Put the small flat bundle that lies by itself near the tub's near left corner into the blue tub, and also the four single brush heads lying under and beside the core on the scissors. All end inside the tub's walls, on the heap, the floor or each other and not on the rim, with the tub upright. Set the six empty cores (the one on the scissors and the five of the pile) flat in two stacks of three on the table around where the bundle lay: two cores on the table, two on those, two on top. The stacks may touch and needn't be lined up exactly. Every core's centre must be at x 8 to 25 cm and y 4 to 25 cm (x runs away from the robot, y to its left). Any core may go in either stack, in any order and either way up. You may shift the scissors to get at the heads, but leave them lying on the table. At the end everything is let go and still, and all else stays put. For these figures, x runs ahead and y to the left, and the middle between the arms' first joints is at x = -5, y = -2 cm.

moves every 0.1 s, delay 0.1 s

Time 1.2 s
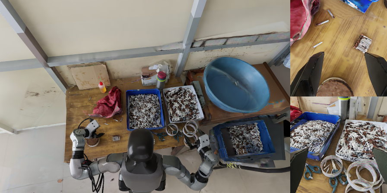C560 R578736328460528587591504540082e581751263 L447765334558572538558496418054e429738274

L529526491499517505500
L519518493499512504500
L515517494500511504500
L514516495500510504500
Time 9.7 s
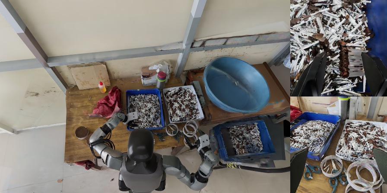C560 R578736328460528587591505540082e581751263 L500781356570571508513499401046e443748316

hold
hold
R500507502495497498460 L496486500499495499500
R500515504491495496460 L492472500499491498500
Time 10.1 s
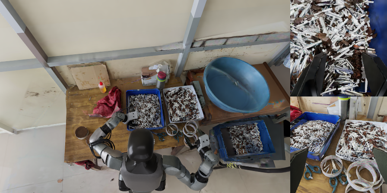C560 R577736328460528587591505541076e581751263 L500780356569571510515499401047e442748316

R501522507486492493460 L486462498500488497500
R501525508485491492477 L482460498501487496500
R501519506488493493489 L486471498501490497500
R501521506488493493500 L480480496500490497500
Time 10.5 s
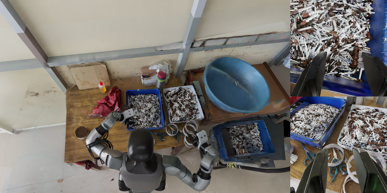C560 R577743330455544578587505548029e584746263 L495769357569570521529499404047e439744313

R501523507487491490500 L473485496500490497500
R501528509485489487500 L464487496501488497500
R502529509486488486500e511475510 L465487497503489496500
R502529508486488485500e510475511 L465488498504490496500
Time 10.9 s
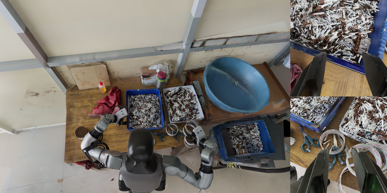C560 R577752332453561563582503558028e587740265 L484766355567569529543497410047e434742305

R503528508488489485500 L465486499505490496500
R502526509490489484500 L465485500505490496500
R503527509490489483500 L464485501505489496500
R503525509491488483500 L463485502505489497500
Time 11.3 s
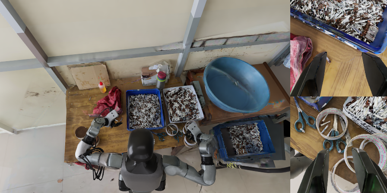C560 R577762335458579546573499569028e590732270 L471765353564566539555497416047e430740294

R504523509493489484500 L461486501505489498500
R504514506496493490500 L459489501505489499500
R503506504499497495500 L459490500505489499500
R502500503 L459490500504488499500
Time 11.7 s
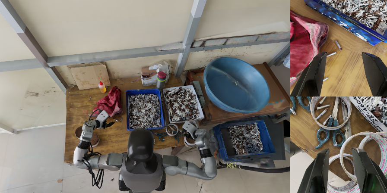C560 R578770336466588533564495577028e592728276 L458762352561562550565497424047e429741287

R501497504 L459492499503488499500
R501496504 L472494499502492500500
R501495504 L475496499502493500500
R501496503 L477497498502494500500
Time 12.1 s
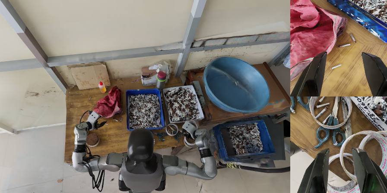C560 R578770336467588533564495577028e592727276 L446760352555559559574498433047e429742283

R501496503 L475498498501493500500
R501498502 L482499498500495500500
L486499498500496500500
L487500498500497500500
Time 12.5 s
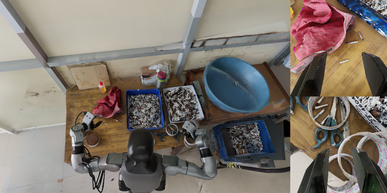C560 R578769337467588534563493577028e592727276 L439759351551557564579499438047e429742281

L487501498500497500500
L489501498
L491501498500498501500
L492501498499498501500
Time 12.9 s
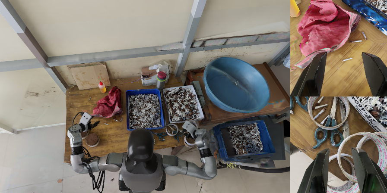C560 R578769337467588534563493577028e592727276 L436758351549556566581499441047e429742281

L492501498499498501500
L492501498499498500500
L493501498
L496501498
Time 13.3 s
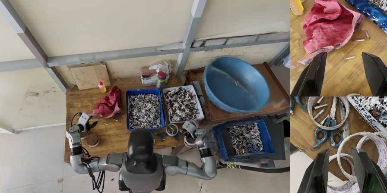C560 R578769337467588534563493577028e592727276 L433758351548556568582499443047e429742280

L497502498
L499501499
L499502499
L499502499
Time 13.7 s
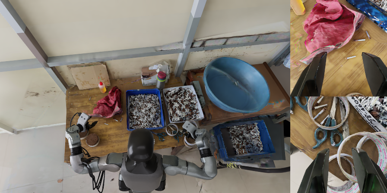C560 R578769337467588534563493577028e592727276 L433758351548556568582499443047e429742280

L499502499
L499502499
L500501499
hold
hold
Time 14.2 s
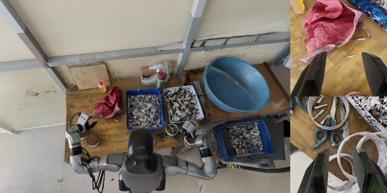C560 R578769337467588534563493577028e592727276 L432758351547557567582499443047e429742280

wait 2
R501508500
R502516500498500500500
R502523499
R501525498
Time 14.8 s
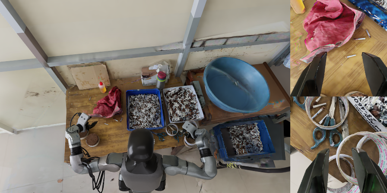C560 R578772338468588534563493577028e592728277 L432758350547557567582499443047e429742280

R500519497
R500514497
R500508498499500500473
R500505499499500501473
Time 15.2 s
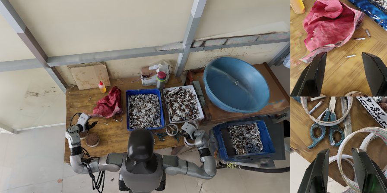C560 R579777337468589533563494577021e592729277 L432758350547557567582499443047e429742280

R499502499499500501486
R499502499
R498501499
R499501499
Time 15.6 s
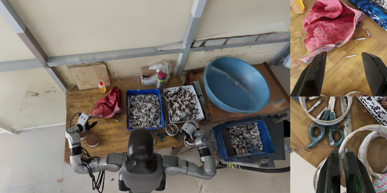C560 R579778337468589533563494577004e592730277 L432758350547557567582499443047e429742280

R499494499
R499487499
R500477500
R499470501
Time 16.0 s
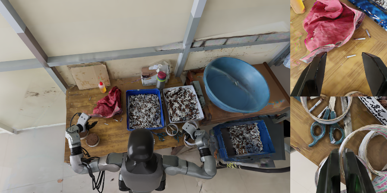C560 R579776337468589532564495577004e592729277 L432758350547557567582499443047e429742280

R499477502
R498487502
R498496501
R499498501
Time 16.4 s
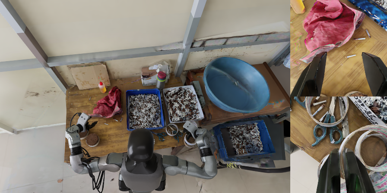C560 R579770337468589533564495577004e592727277 L432758350547557567582499443047e429742280

R499498501
R499498501
hold
hold
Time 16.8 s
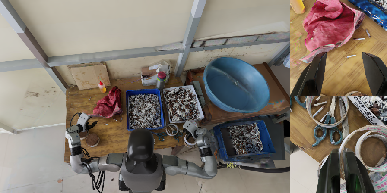C560 R579770337468589533564495577004e592727277 L432758350547557567582499443047e429742280

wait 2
R489498501502496503497
R478495501504491505497
R466493502505486509497
R460493502505484511497
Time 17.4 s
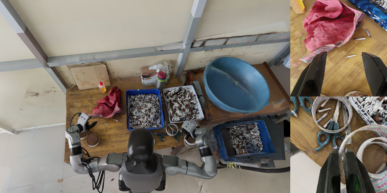C560 R575768338463587533559495581004e592727277 L432758350547557567582499443047e429742280

R457495502505483512497
R456498500504483513497
R456499500503483513497
R456500499502483513497
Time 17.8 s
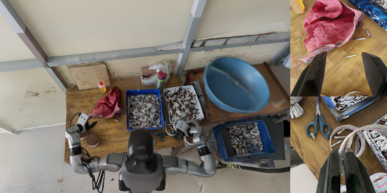C560 R561765339445578530542495591004e592729280 L432758350547557567582499443047e429742280

R456502498501483513497
R457503497500483513497
R457504496499484512497
R459505496497485511497
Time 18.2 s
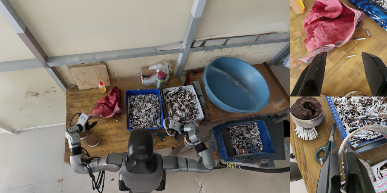C560 R545764340430568520523495597004e591732286 L432758350547557567582499443047e429742280

R459506494496485508497
R459507493496485506497
R461508491496487503497
R460507489497487501497
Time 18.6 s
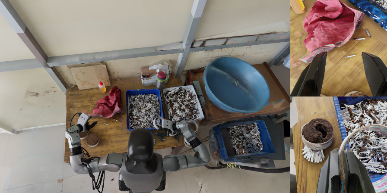C560 R531763339420560506506497600004e589737296 L432758350547557567582499443047e429742280

R460507488497487499497
R460507488498488498497
R460507487498489496497
R461507487498489495497
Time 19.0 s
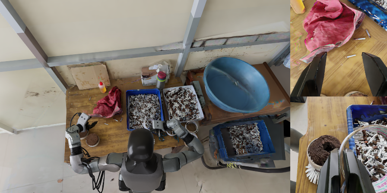C560 R517764336420560493491498600004e583742306 L432758350547557567582499443047e429742280

R461507486499489494497
R462508486499490493497
R462508485500490491497
R462508486501491490497
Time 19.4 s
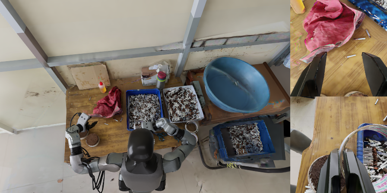C560 R503764332425564483478499598004e574743317 L432758350547557567582499443047e429742280

R463508486501492490497
R464508488502492490497
R465508488503492489497
R465508489504493489497
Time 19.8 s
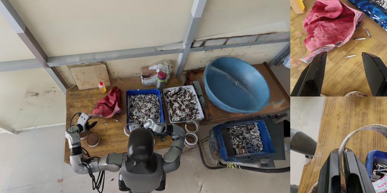C560 R489765326434571476467500594004e559742327 L432758350547557567582499443047e429742280

R464508488504493489497
R464507489504493489497
R464506490505493490497
R464506491505493490497
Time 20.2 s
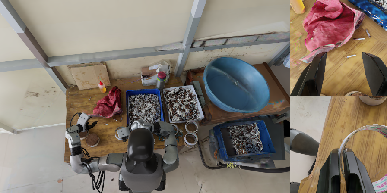C560 R476766321444579473458501591004e541737330 L432758350547557567582499443047e429742280

R464508491505493490497
R463509490506492491497
R471519494505494493497
R477529497505495494497
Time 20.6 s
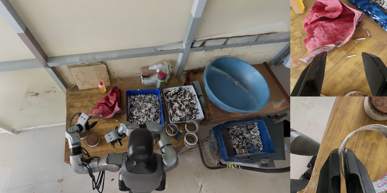C560 R463768316455585472449501586004e526732328 L432758350547557567582499443047e429742280

R488534500504497496497
R494533501503498498497
R499528501503499499497
R499518500503498500497
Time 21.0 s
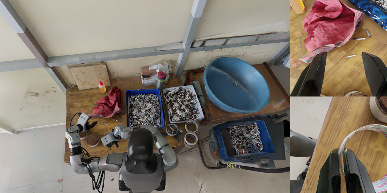C560 R459778316459587472448503585004e520735324 L432758350547557567582499443047e429742280

R499514499503498500497
R499513499503498500497
R499514500503498499497
R498512498503497499497
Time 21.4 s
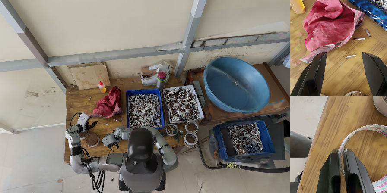C560 R459784316459587473449502586004e521738323 L432758350547557567582499443047e429742280

R498510498503498500497
R499509497502498500497
R499508497502498500497
R499507498502497500497
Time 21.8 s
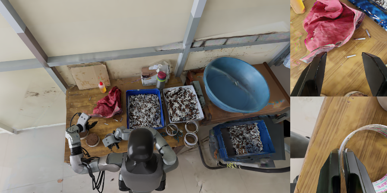C560 R459787316459587473449502586004e521740323 L432758350547557567582499443047e429742280

R499507498503497499497
R498505498503497499497
R498504497502498499497
R498502497
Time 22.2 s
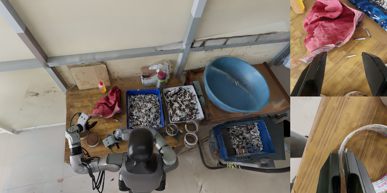C560 R459788317459587474449502586004e521740322 L432758350547557567582499443047e429742280

R499501497502498500497
R499501497502497500497
R498501496502497500497
R499501498
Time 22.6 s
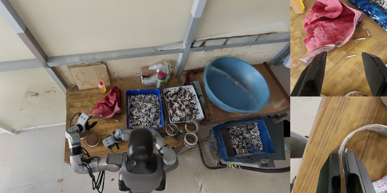C560 R459789316459587474448501585004e520741322 L432758350547557567582499443047e429742280

hold
hold
hold
hold
R500500499500500500524
